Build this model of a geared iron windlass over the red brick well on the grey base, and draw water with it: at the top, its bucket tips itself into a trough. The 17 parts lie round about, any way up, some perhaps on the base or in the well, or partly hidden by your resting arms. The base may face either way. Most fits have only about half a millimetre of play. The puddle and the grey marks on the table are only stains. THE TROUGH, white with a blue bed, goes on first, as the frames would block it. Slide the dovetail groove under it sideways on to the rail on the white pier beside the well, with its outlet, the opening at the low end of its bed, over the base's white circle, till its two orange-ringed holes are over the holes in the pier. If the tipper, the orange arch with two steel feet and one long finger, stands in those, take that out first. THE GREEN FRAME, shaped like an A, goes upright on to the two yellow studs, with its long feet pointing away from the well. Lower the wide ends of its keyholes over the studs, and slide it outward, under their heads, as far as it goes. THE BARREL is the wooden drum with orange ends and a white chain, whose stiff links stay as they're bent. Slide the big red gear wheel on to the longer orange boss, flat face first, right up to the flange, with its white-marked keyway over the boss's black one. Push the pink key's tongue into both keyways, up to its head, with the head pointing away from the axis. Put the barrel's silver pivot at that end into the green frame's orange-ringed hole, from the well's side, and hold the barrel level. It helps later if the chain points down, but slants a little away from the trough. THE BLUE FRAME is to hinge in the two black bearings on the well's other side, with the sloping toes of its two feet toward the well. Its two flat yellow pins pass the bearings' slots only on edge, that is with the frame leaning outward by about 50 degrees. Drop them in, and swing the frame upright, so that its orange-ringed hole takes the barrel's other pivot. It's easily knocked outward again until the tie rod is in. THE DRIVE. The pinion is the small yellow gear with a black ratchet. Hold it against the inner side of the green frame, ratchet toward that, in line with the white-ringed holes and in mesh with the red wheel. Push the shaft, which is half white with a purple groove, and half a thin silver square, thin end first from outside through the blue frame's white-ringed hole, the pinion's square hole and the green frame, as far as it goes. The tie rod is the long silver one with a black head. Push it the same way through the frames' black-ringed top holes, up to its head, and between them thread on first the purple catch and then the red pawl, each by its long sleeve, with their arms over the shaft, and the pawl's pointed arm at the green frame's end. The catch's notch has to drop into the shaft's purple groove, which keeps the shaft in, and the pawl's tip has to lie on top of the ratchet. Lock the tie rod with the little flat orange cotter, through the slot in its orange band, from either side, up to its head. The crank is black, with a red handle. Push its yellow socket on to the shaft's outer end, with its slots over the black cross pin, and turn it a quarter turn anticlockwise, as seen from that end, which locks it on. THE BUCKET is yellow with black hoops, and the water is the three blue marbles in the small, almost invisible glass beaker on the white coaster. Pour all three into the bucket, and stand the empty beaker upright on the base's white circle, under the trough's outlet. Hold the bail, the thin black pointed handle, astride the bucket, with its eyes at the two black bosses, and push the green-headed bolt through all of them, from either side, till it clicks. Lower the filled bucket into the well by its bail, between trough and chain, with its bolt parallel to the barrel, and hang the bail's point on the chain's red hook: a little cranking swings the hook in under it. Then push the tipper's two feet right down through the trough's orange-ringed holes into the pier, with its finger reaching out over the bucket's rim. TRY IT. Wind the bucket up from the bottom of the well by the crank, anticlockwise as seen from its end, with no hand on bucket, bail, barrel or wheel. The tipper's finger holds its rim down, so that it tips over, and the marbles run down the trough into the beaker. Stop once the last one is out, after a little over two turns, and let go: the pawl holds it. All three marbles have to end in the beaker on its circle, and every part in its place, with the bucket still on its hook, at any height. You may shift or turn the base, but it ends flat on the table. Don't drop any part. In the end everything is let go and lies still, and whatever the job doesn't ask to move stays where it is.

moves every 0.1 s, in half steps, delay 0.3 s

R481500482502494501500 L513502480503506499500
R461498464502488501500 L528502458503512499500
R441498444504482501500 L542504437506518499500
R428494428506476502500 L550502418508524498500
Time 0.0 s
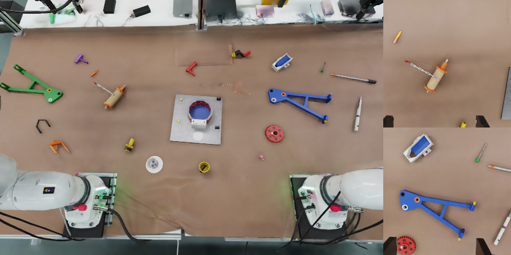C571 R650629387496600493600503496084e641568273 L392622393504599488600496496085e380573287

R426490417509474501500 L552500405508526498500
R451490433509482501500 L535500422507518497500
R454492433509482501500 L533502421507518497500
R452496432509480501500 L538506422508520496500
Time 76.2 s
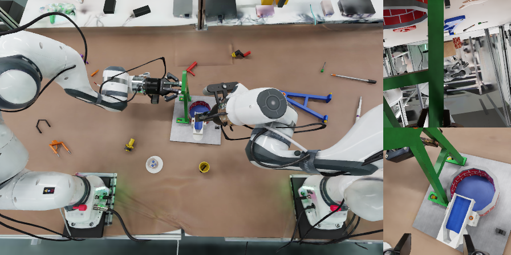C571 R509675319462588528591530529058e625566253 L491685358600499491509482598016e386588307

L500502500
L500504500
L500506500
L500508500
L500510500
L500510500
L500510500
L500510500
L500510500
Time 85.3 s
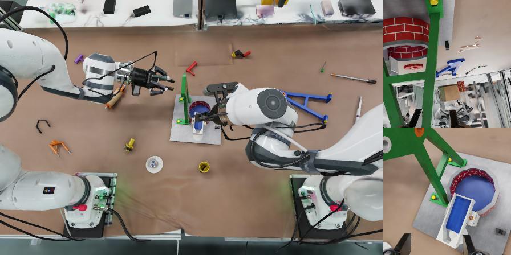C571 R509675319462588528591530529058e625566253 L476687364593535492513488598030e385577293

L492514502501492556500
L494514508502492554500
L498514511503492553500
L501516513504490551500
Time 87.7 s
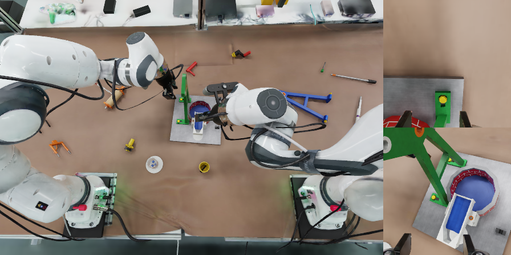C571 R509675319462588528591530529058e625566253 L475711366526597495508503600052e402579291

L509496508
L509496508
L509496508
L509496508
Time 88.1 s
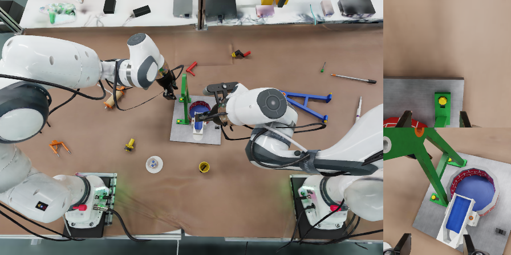C571 R509675319462588528591530529058e625566253 L476713366526597495508503600052e402580291

L509496508
L507496507
L507498504
L505498503
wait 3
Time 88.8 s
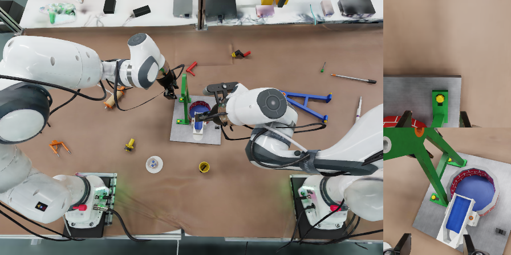C571 R509675319462588528591530529058e625566253 L476712367526597496508502600052e403580291

L503506502
L504512501503496499500
L507520500
L508526498
L507530497
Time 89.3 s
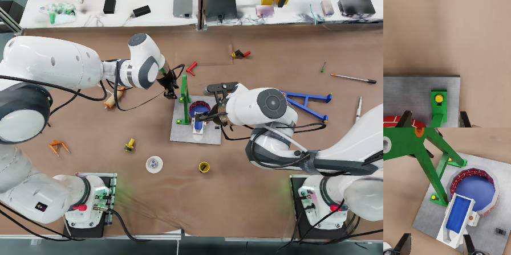C571 R509675319462588528591530529058e625566253 L476712367526597497508501600052e403580291

L507530497
L508528498
L510526499
L510526499
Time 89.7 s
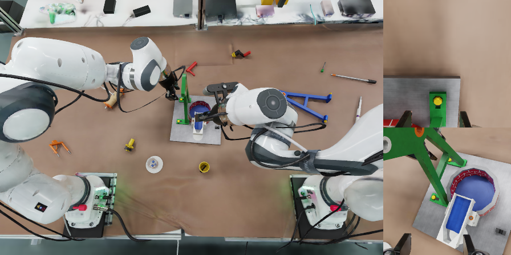C571 R509675319462588528591530529058e625566253 L478716367526597498507500600052e404582292

L512526501
L512526501
L513526499
L513526499
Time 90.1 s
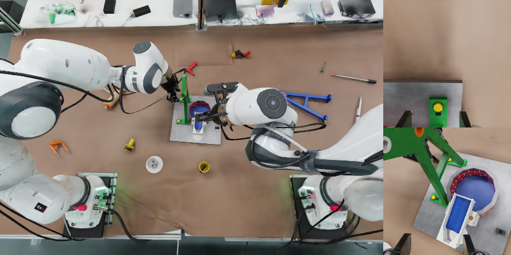C571 R509675319462588528591530529058e625566253 L478720367525597498507500600052e406584294

L513524499
L510518499
L510516499
L510516499
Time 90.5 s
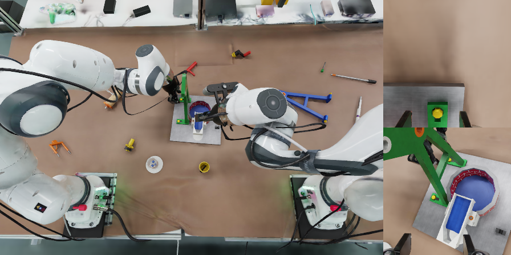C571 R509675319462588528591530529058e625566253 L479724367525597498507500600052e407586296

L510512499
L511512498
L511512498
L508508498
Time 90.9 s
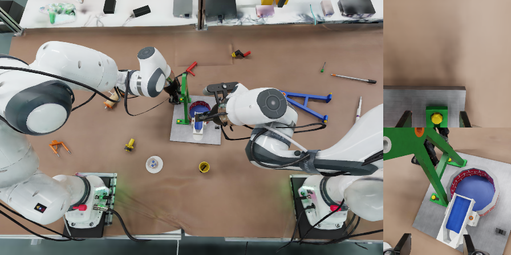C571 R509675319462588528591530529058e625566253 L480727367525597498507500600052e408587298

L508504498
L506502499
L506500499
L507498497
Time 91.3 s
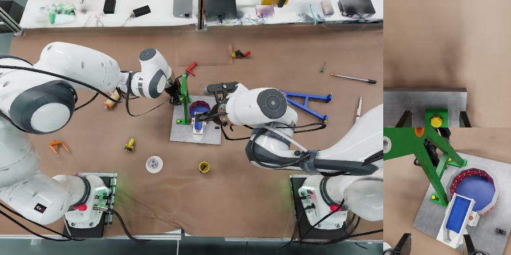C571 R509675319462588528591530529058e625566253 L480729367525597498507500600052e409589298

L507498497
L507498497
L507498497
L505498496
L504498498
L504500498
L504500498
L504500498
L504500498
L505498496
L504498498
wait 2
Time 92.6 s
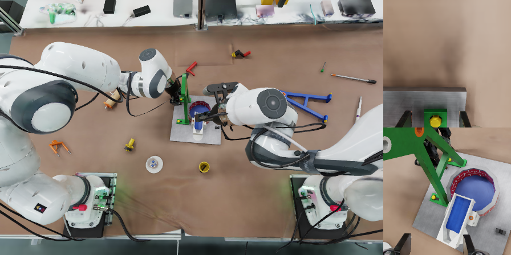C571 R509675319462588528591530529058e625566253 L481729367525597498507500600052e409589299

hold
L501500498498502499460
L501500498498502499460
L501500498498502499460
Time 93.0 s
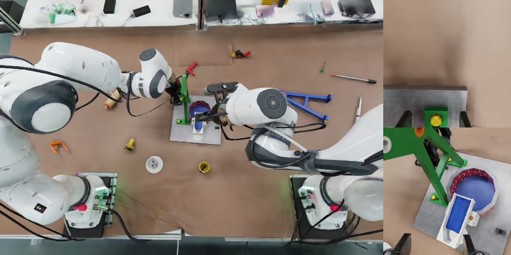C571 R509675319462588528591530529058e625566253 L481729367525597498506500600052e409589299

L501500498498502499465
L501500498498502499475
L501500498498500499475
L498500499498500499475
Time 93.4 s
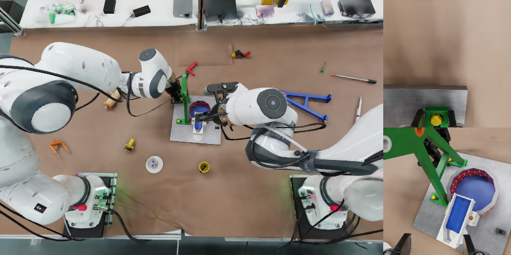C571 R509675319462588528591530529058e625566253 L481729367526597498506500600026e409589299

L500500500
L498500499
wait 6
L497500498
L494500498
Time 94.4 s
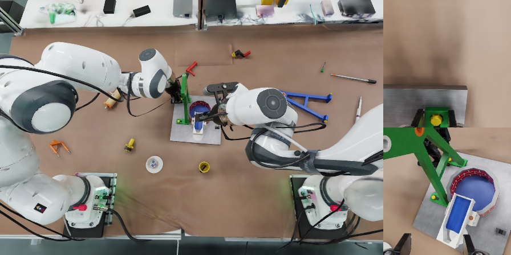C571 R509675319462588528591530529058e625566253 L481729367526597498506500600026e409589299

L491500499
L488500499
L486500500
L484500499
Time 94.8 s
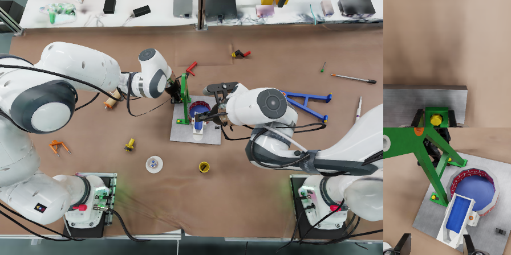C571 R509675319462588528591530529058e625566253 L481729367526596498506500600026e409589299

L481500499
L479500498
L477500499
L474500499
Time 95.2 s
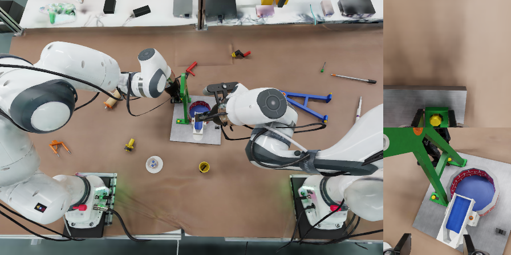C571 R509675319462588528591530529058e625566253 L481729367527596498507501600026e409589299

L471500500501502503490
L470500502
L471500500
L472500498
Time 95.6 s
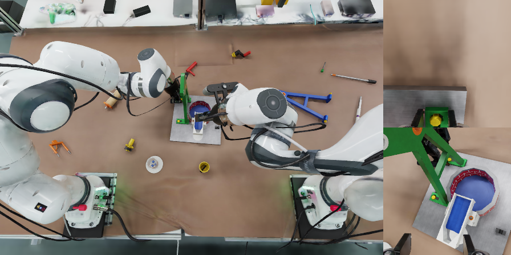C571 R509675319462588528591530529058e625566253 L481729367527596498507501600026e409589299

L472500498
L472500498
L472500498
L472500498
L472500498
L472500498
L472500498
L472500498
L472500498
L472500498
L472500498
L477500499
L479500498
L483500496
L488500497
L491500496
L494500494
L494500494
L497500493
L496500492
L494500491
L493500493
L491500492
L490500493
L489500495
L487500494
L486500496
L484500494
L482500495
L479500496
L478500497
L475500498
L473500497
L473500497
L473500497
L473500497
L473500497
L475500498
L477500502
L483500501
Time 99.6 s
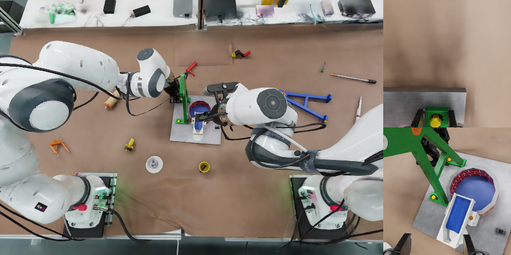C571 R509675319462588528591530529058e625566253 L480729367527596497507501600026e408589299

L491500499
L496500499
L496500499
L496500499
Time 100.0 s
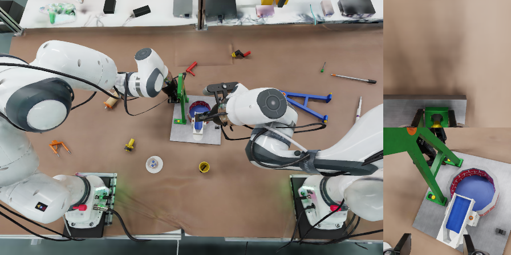C571 R509675319462588528591530529058e625566253 L478729367527596497508501600026e407588299

L496500499
L496500499
L496500499
L496500499
L496500499
L496500499
L496500499
L496500499500498500514
L496500499500498500514
L496500499500498500514
L498498499500498500508
L514490497
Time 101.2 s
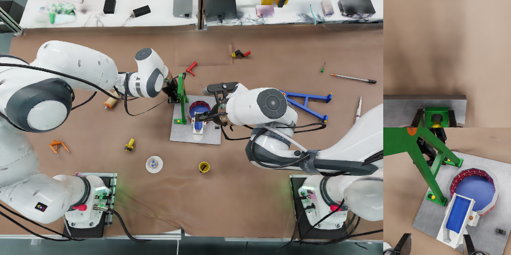C571 R509675319462588528591530529058e625566253 L478729367526596497508501600029e407588299

L522490496
L526490493
L528490495
L528490495
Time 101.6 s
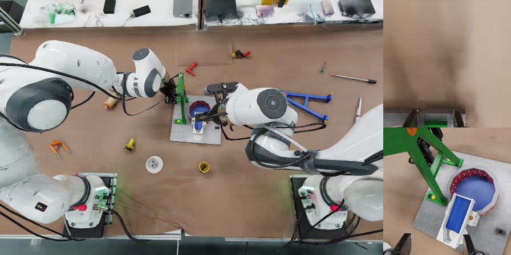C571 R509675319462588528591530529058e625566253 L474730368525597497506501600040e407588299

L528490495
L528490495
L528490495
L527490496
L523492498
L515494503
L509496504
L508498506
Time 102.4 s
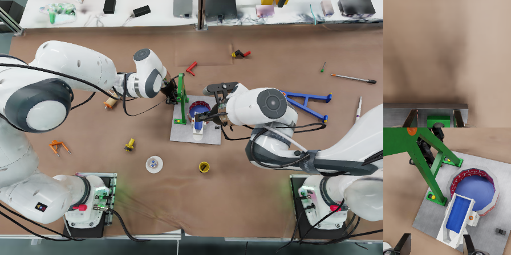C571 R509675319462588528591530529058e625566253 L476730367525597497507501600040e407588299

L508498506
L508498506
L508498506
L508498506
L507498504
L508498503
L505500503
L503500502
L503502502
